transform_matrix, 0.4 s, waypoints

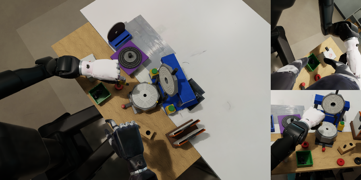R 338 -89 306, -40 78 -48, 52 62 58, 27, tips -19 83 181, -20 129 191, -27 87 128, -44 92 126, -64 97 121. L 466 46 201, 34 -39 -86, 73 -47 50, 15, tips -2 107 162, -4 148 168, 13 111 115, 30 104 112, 46 110 111. Camera 399 -187 917, 13 24 -96, 85 -52 -1
right matrix: -0.752 0.523 -0.401 0.338 0.017 0.624 0.782 -0.089 0.659 0.581 -0.478 0.306; gripper: 0.027; thumb: -0.019 0.083 0.181; index: -0.020 0.129 0.191; middle: -0.027 0.087 0.128; ring: -0.044 0.092 0.126; little: -0.064 0.097 0.121
left matrix: 0.598 0.727 0.338 0.466 0.792 -0.473 -0.385 0.046 -0.120 0.498 -0.859 0.201; gripper: 0.015; thumb: -0.002 0.107 0.162; index: -0.004 0.148 0.168; middle: 0.013 0.111 0.115; ring: 0.030 0.104 0.112; little: 0.046 0.110 0.111

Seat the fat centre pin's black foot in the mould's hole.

right matrix: -0.751 0.525 -0.400 0.337 0.021 0.625 0.780 -0.090 0.660 0.578 -0.481 0.306; gripper: 0.034; thumb: -0.019 0.084 0.181
left matrix: 0.464 0.886 -0.006 0.522 0.851 -0.448 -0.273 -0.012 -0.245 0.121 -0.962 0.148; gripper: 0.000
